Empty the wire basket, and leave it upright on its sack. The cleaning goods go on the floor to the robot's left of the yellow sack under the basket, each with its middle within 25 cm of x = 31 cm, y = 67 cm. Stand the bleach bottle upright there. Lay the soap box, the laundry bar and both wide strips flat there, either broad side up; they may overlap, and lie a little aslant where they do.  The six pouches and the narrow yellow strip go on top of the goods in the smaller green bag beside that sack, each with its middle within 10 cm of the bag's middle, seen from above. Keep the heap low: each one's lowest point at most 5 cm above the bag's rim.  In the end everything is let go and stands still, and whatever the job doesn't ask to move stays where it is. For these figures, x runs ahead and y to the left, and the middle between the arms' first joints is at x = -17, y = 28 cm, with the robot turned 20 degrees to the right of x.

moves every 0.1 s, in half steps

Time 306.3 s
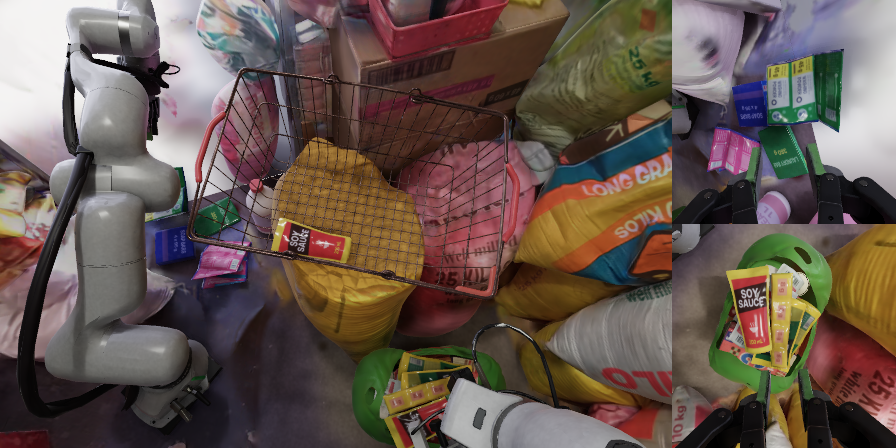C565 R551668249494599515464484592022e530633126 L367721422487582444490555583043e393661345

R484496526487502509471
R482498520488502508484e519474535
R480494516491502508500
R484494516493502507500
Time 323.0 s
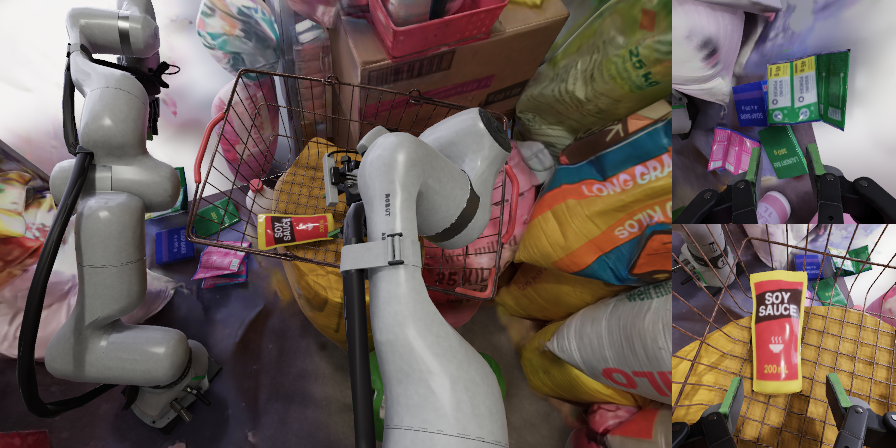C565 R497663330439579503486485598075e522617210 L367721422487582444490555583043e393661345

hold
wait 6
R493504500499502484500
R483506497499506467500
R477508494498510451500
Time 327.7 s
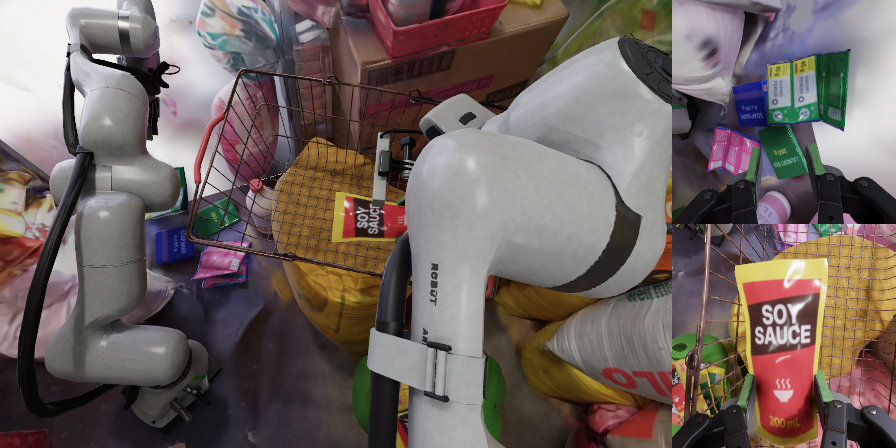C565 R526627309467594513507488599054e525613197 L367721422487582444490555583043e393661345

R489454498508494509490
R478470510507492507490
R479474515506492508490
R479474515506492508490
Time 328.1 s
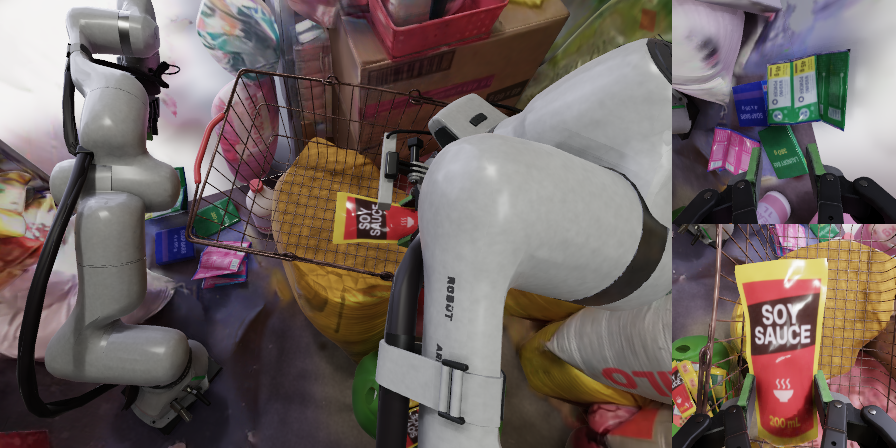C565 R525625308465593514507488599054e525613196 L367721422487582444490555583043e393661345

R485476513506494505490
R495480511506496501490
R503486508
R504490502
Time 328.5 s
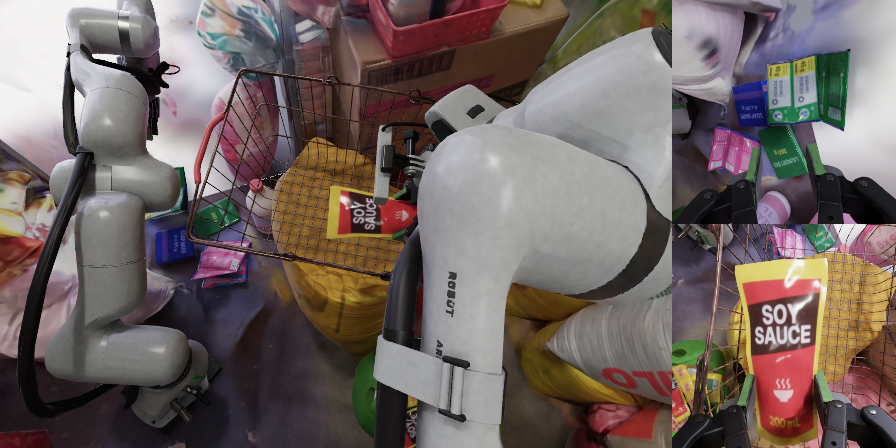C565 R524622310464592515505485599054e525613197 L367721422487582444490555583043e393661345

R503494501
R503498501
hold
hold
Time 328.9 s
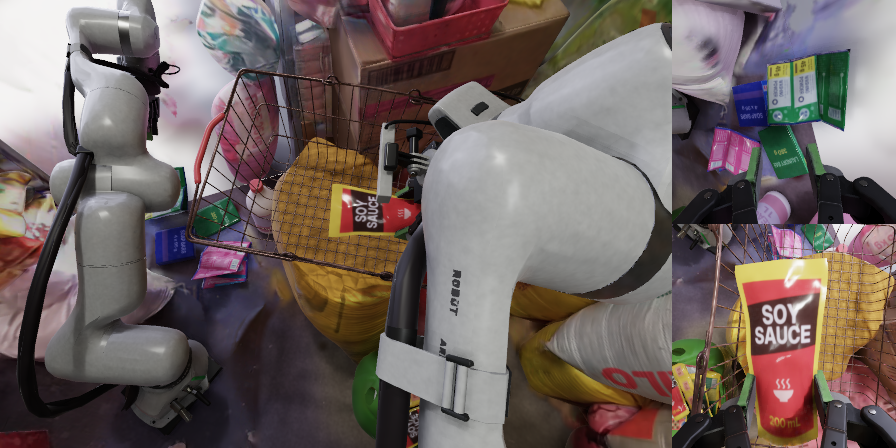C565 R524622310464592516505485599054e525613198 L367721422487582444490555583043e393661345

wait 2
R503478486
R505454472
R516448448
R528454430
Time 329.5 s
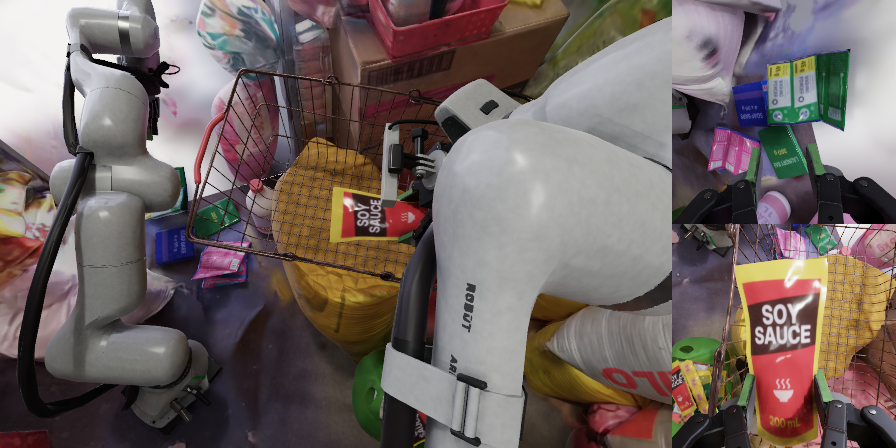C565 R525617306464592515504485599054e526613197 L367721422487582444490555583043e393661345

R535466423501500502490
R539482411
R542494401
R542506394
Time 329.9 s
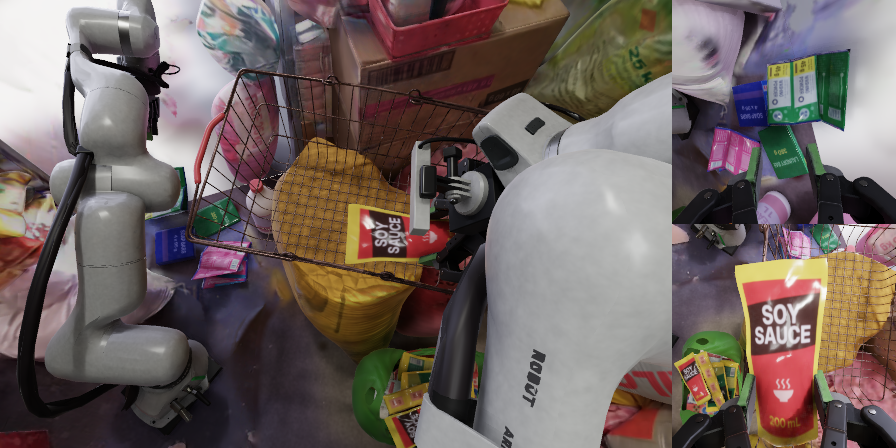C565 R531612296463592515504485599054e527612192 L367721422487582444490555583043e393661345

R532514413
R533526410
R535536409
R540544403
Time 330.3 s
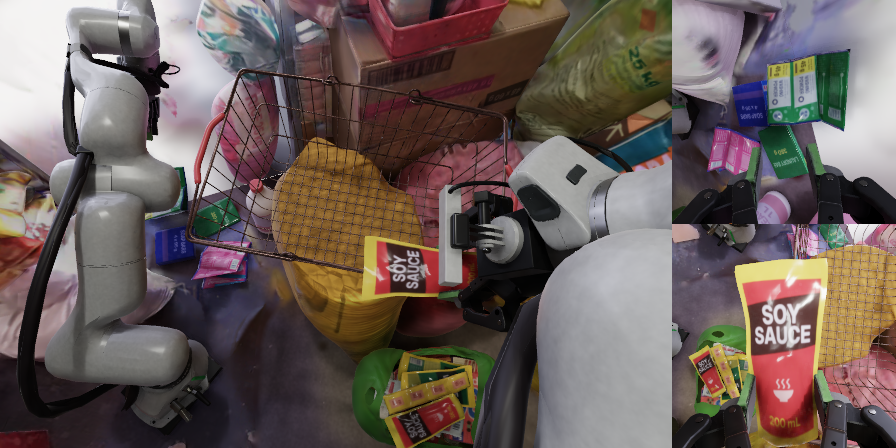C565 R535613285463592515504485599054e528612181 L367721422487582444490555583043e393661345

R532540420
R532550420
R535560423499500498490
R540572420
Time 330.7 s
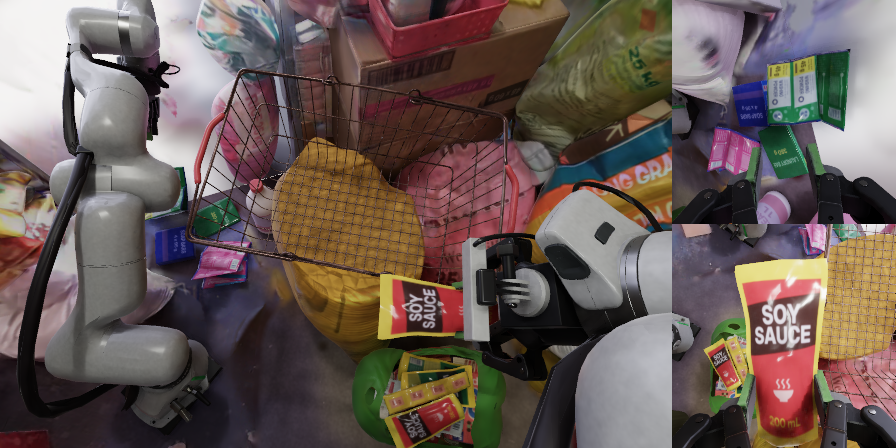C565 R540617274462592513503487599054e528612171 L367721422487582444490555583043e393661345

R532562437
R531570443
R531580445502500496490
R537592444
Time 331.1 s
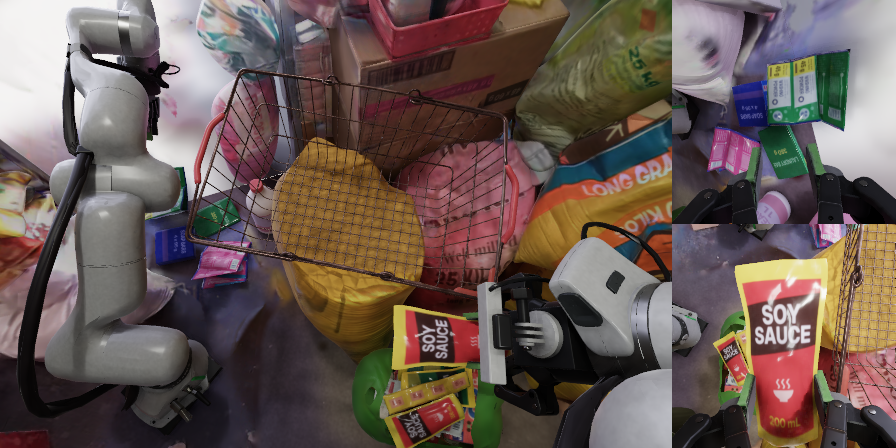C565 R545625267462592512503488599054e527614163 L367721422487582444490555583043e393661345

R529578454
R528584456501500497490
R528590459
R532600461
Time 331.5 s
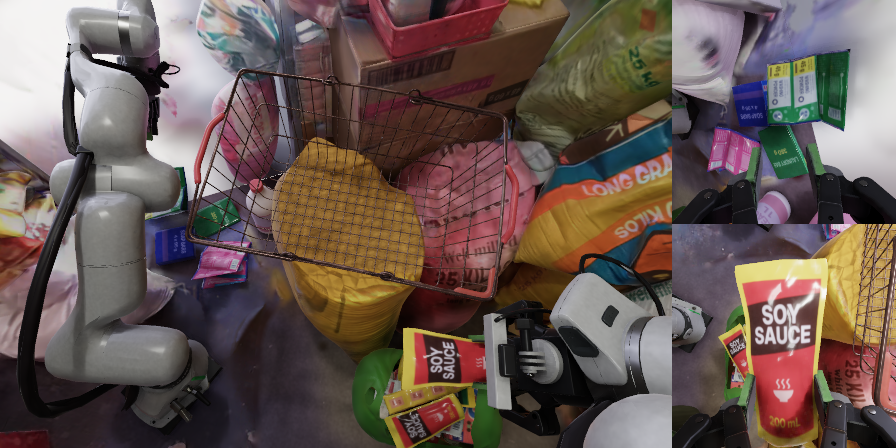C565 R549635262462592511503490599054e527615156 L367721422487582444490555583043e393661345

R526584468
R524588471
R524592471503500498490
R528604474502498499490
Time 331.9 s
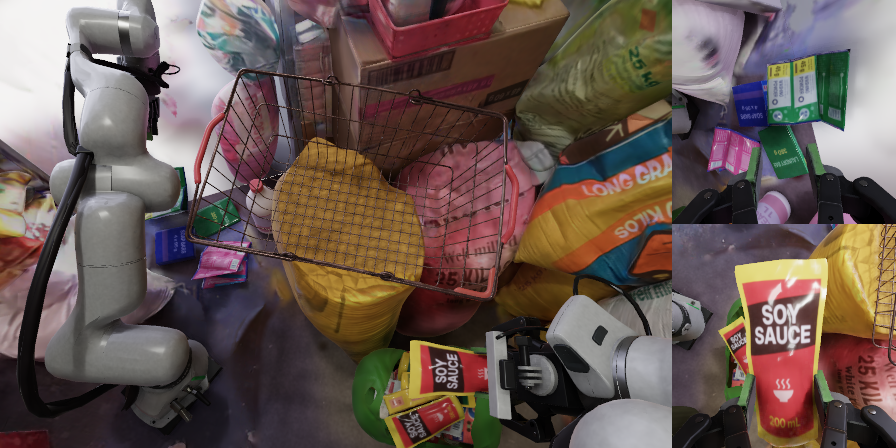C565 R553646259461592510504490599054e527617152 L367721422487582444490555583043e393661345

R522588475
R520590479501498497490
R519592482499496496490
R520602484498496494490
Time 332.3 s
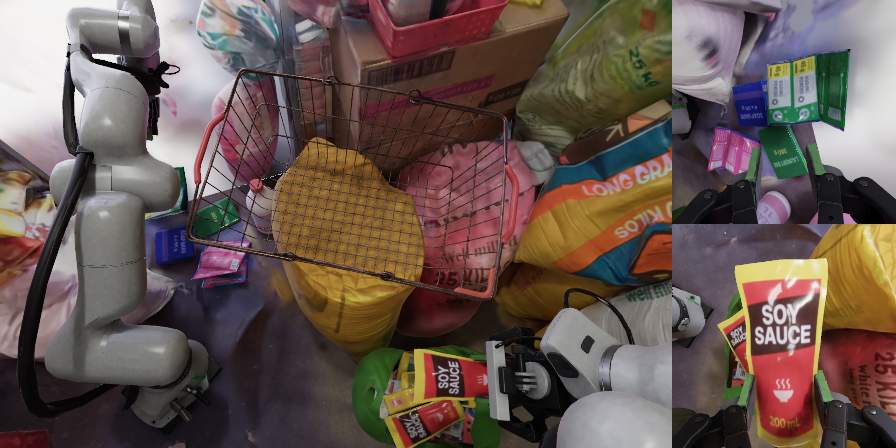C565 R556658258460591508503492600054e527617150 L367721422487582444490555583043e393661345

R516584484500496493490
R514588488497494492490
R513592491493492490490
R515602494492490488490
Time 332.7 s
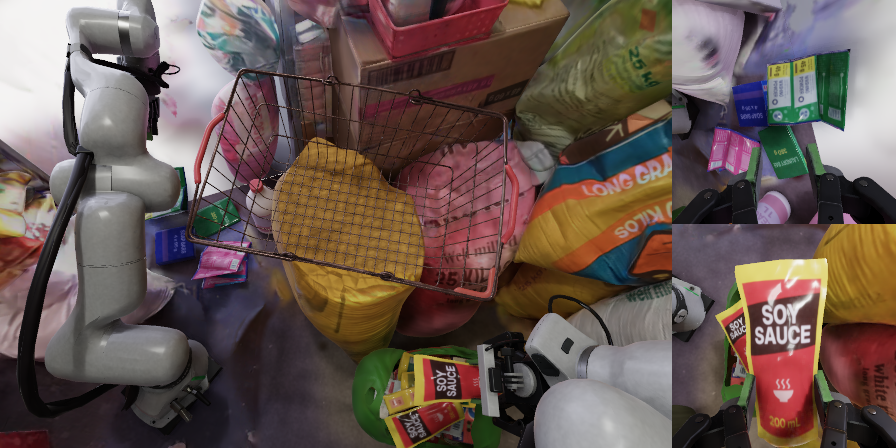C565 R558669257462592505501495600054e527617151 L367721422487582444490555583043e393661345

R514586495493492490490
R511590502489490488490
R512594507485488486490
R511604509480484482490
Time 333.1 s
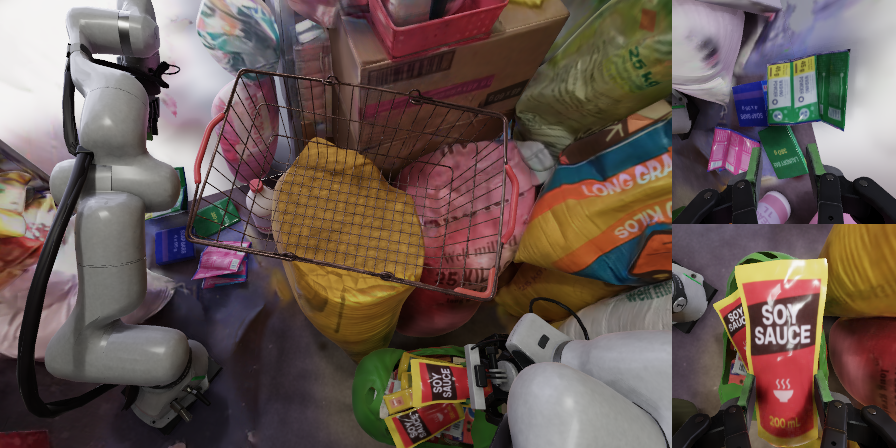C565 R560681258465594498498501600054e527616153 L367721422487582444490555583043e393661345

R507588510484486484490
R501590512485486486490
R498592511487488485490
R497596507487488485490
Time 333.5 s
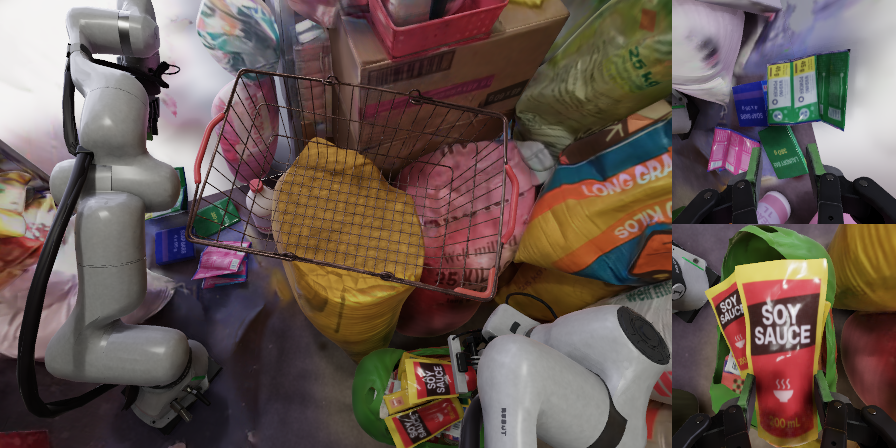C565 R560693260469595490494509599054e528614160 L367721422487582444490555583043e393661345

R494594502491488487490
R490592500493490490490
R491576497497492492490
R491562494500492493490
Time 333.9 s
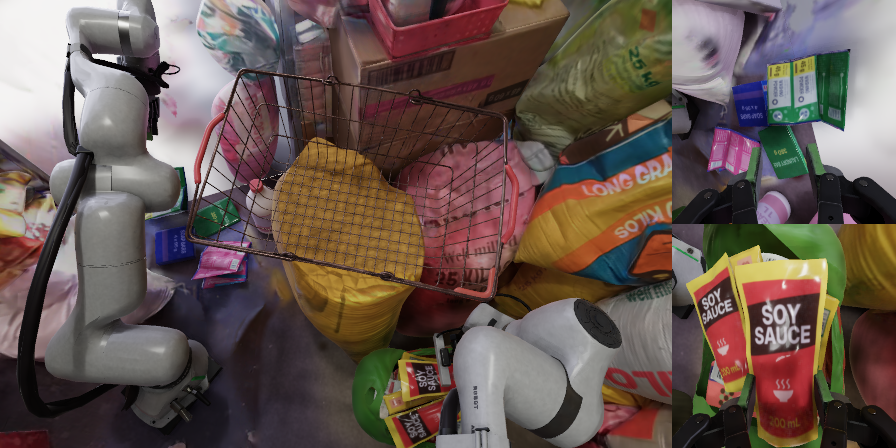C565 R559705261472595486493513599054e528613164 L367721422487582444490555583043e393661345

R495540493500492493490
R497524492501492494490
R498514494501492494514
R499510496501494494514
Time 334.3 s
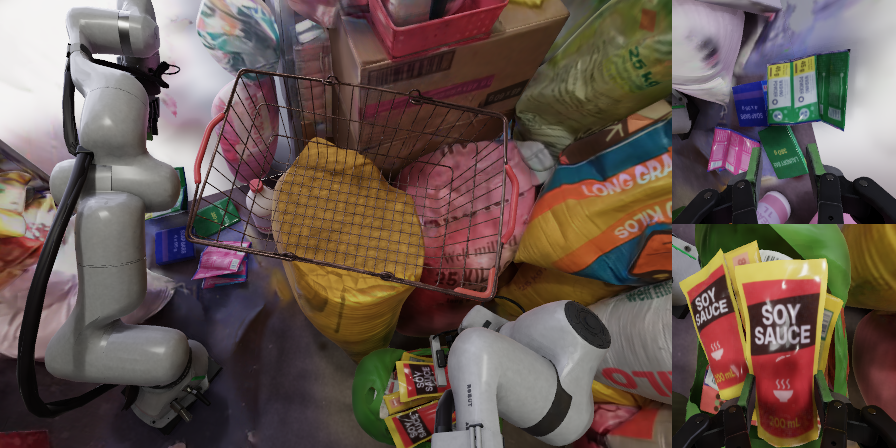C565 R559708261472595485492513599055e529613165 L367721422487582444490555583043e393661345

R499510496501494494514
R499510496501494494511
R498510494501494494500
R495510493
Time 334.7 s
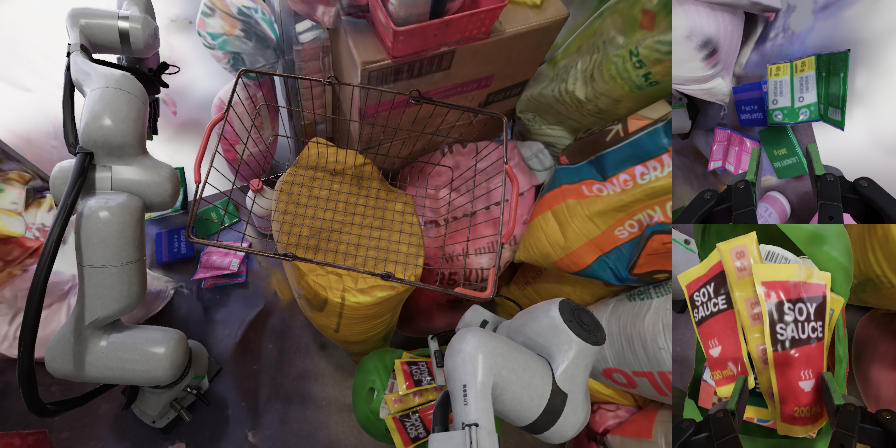C565 R559709261474595485490513599068e529613165 L367721422487582444490555583043e393661345

R495506493
R495502493
R497496495
R497496495
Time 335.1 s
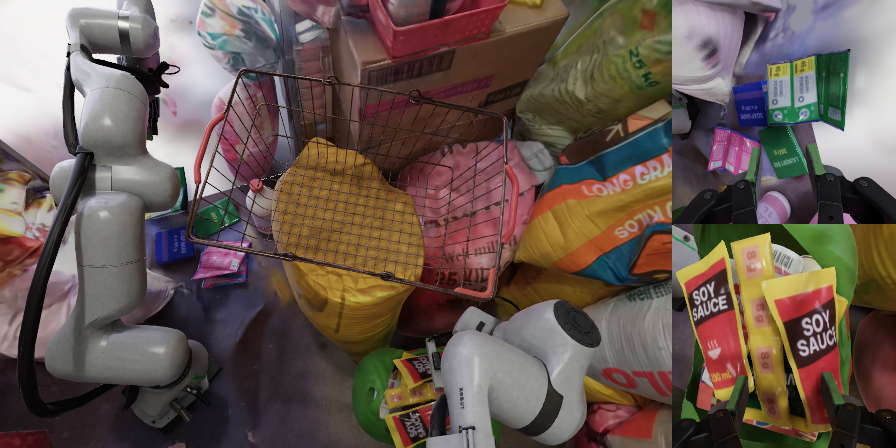C565 R559709260475596485489513599068e529614164 L367721422487582444490555583043e393661345

R498496497
R502476499
R505456504
R509436506
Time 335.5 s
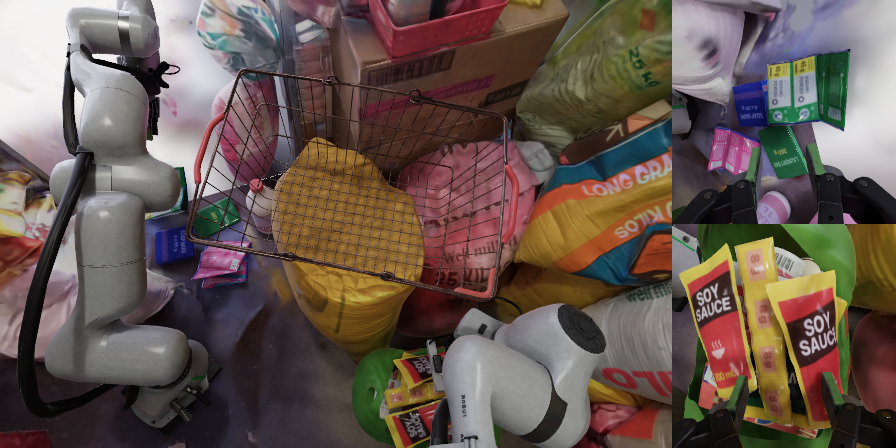C565 R559707260475596487489511599068e529614162 L367721422487582444490555583043e393661345

R512420507
R509398506
R506384505
R502374506
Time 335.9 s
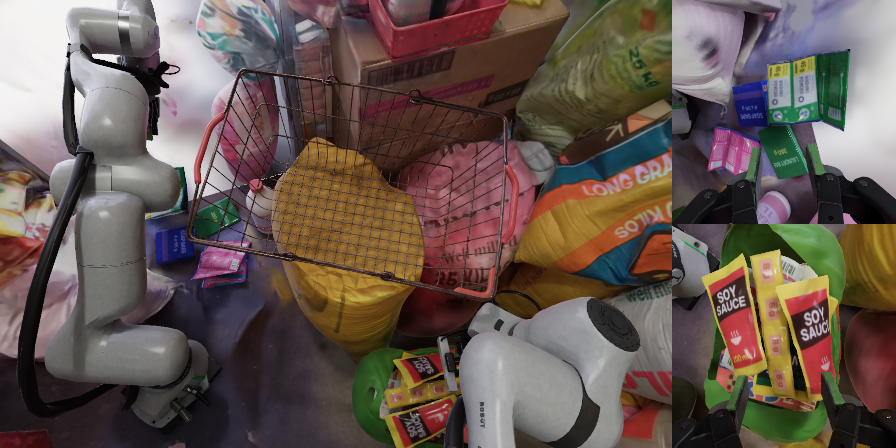C565 R560694260475596487489510599068e529614160 L367721422487582444490555583043e393661345

R497368507
R496368508
R494368509
R493406512
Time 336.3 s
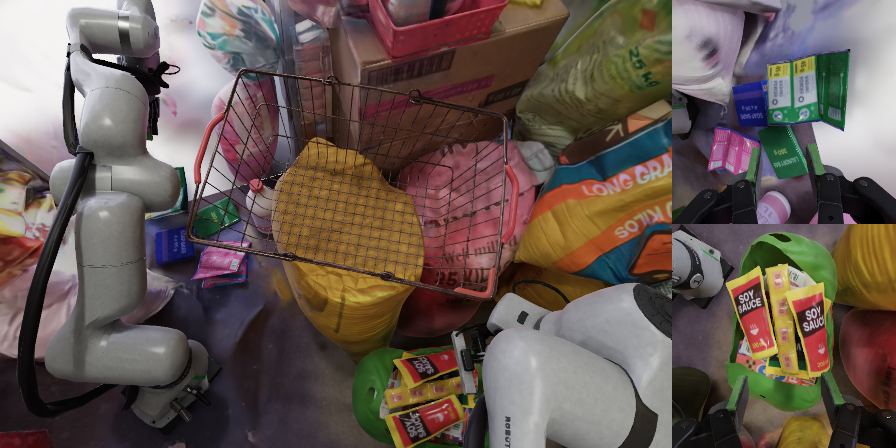C565 R561675259476596487489510599068e529615159 L367721422487582444490555583043e393661345

R490444514
R488478515494502502500
R486494515492502503500
R486498515492500503500
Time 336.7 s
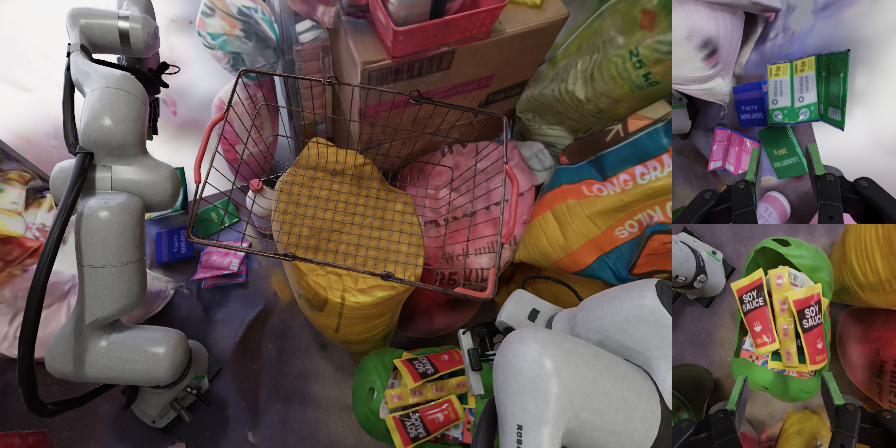C565 R561671259476596488490510599068e529615159 L367721422487582444490555583043e393661345

R486498515492500503500
R490496517494500502500
R494496516
R499496513
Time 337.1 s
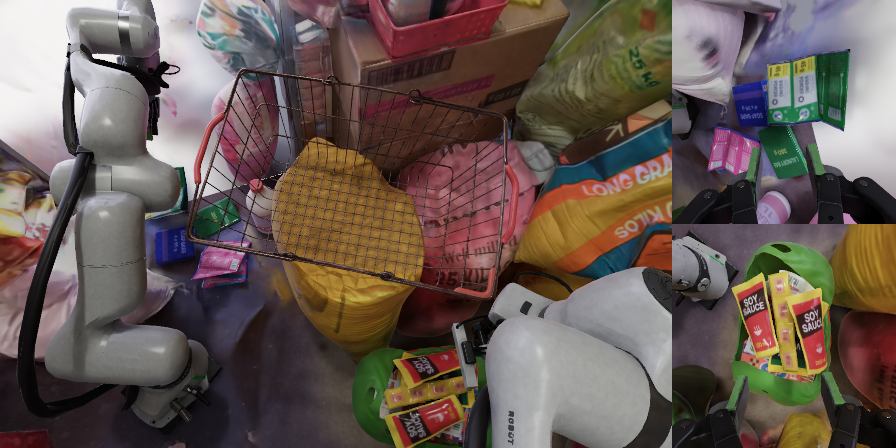C565 R560671260476596485489512599068e529614162 L367721422487582444490555583043e393661345

R502498506
hold
R502498496
R501498494
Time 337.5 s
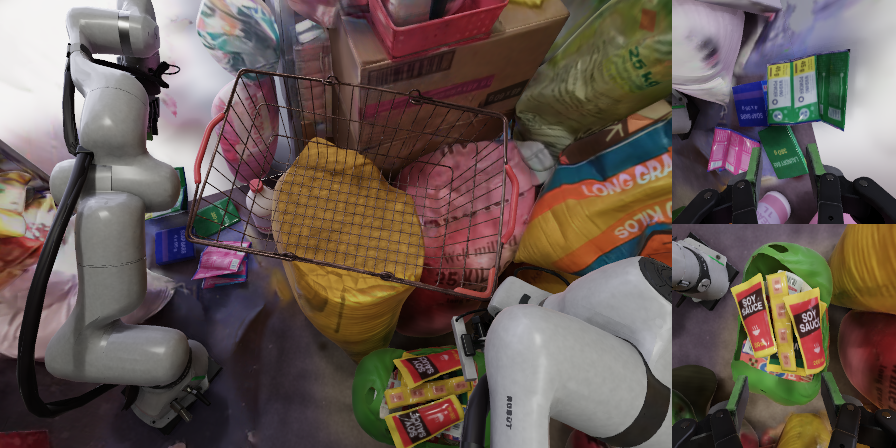C565 R560670262476596484490514599068e529613164 L367721422487582444490555583043e393661345

R501500494
R501500494
R501500494
R498500494
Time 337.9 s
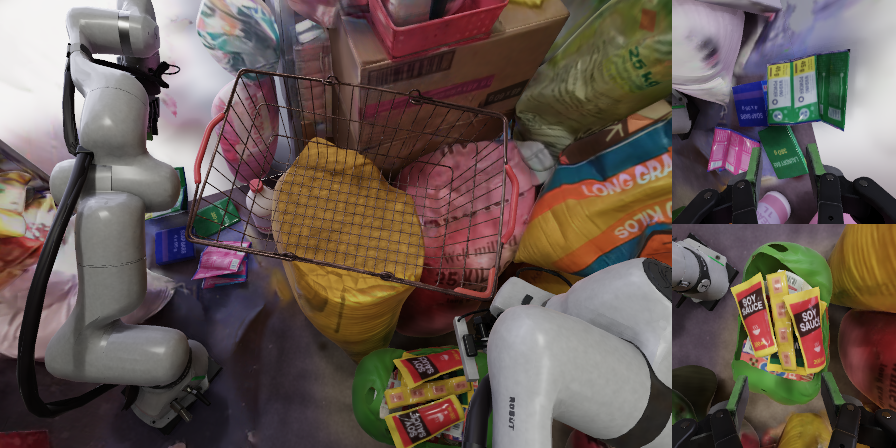C565 R560670261475596485490513599068e529613164 L367721422487582444490555583043e393661345

R497500495
R497500495
R497502495
R498502497
R498504497
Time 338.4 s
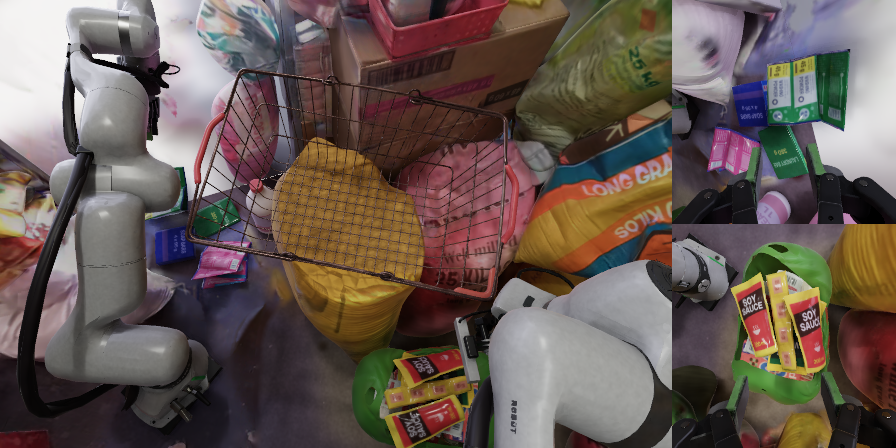C565 R560670261475596485490513599068e529614163 L367721422487582444490555583043e393661345

R498504497
R499504498
hold
hold
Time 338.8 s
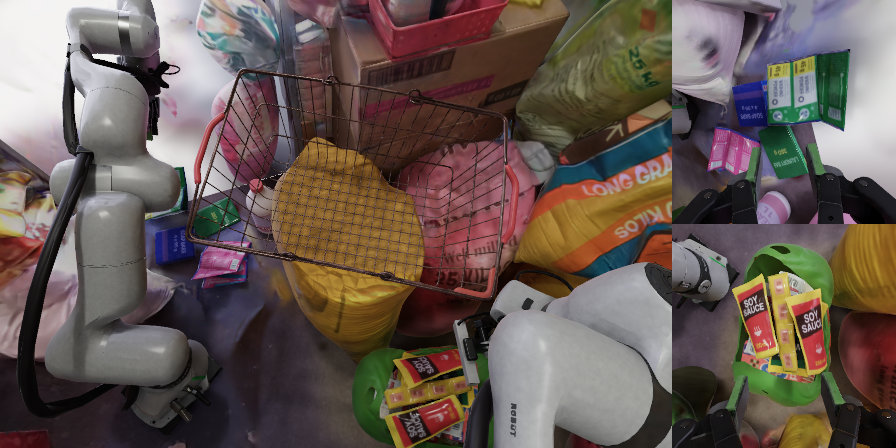C565 R560670260475596485490513599068e529614163 L367721422487582444490555583043e393661345

hold
hold
hold
hold
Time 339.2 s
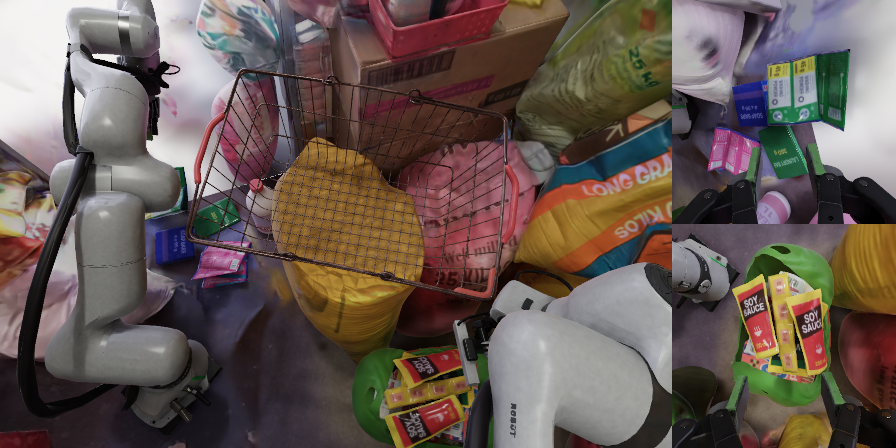C565 R560670260475596485489513599068e529614163 L367721422487582444490555583043e393661345

hold
hold
hold
hold
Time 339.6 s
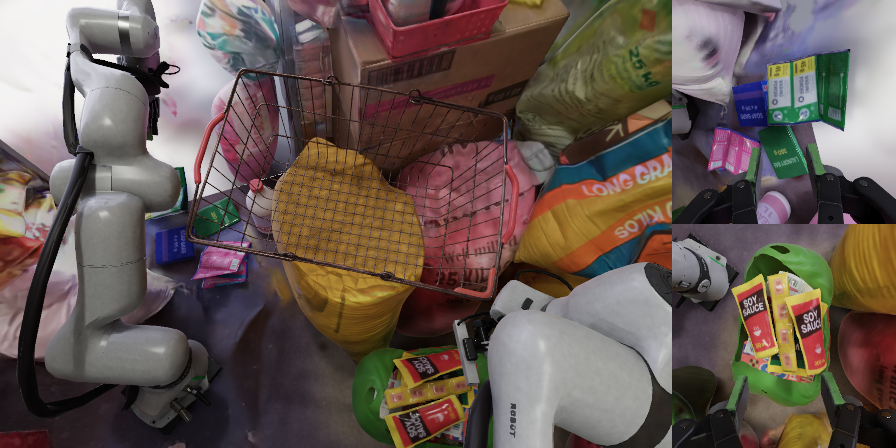C565 R560670261475596485489513599068e529614163 L367721422487582444490555583043e393661345

hold
hold
hold
hold
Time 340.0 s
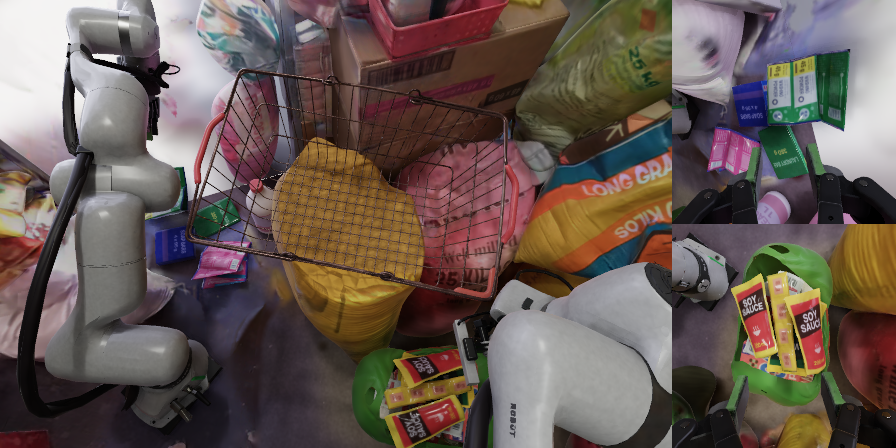C565 R560670261475596485490512599068e529614163 L367721422487582444490555583043e393661345

done
